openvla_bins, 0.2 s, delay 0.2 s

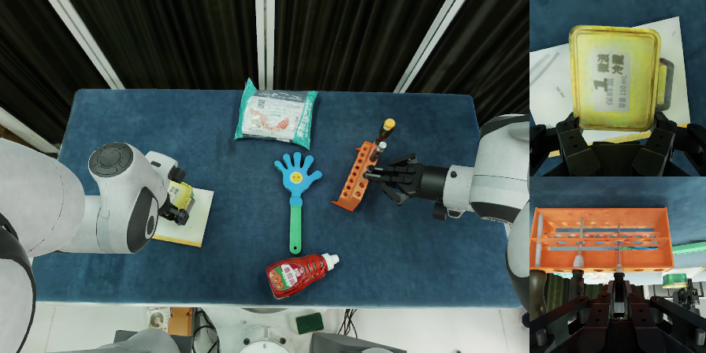R 260 -5 811, -78 -16 61, -43 83 -34, 10. L -242 94 850, 0 37 93, 92 35 -14, 67. Camera 866, 0 -37 -93

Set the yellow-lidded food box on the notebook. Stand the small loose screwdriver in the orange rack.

128 128 129 128 128 128 0 128 128 128 128 128 128 82
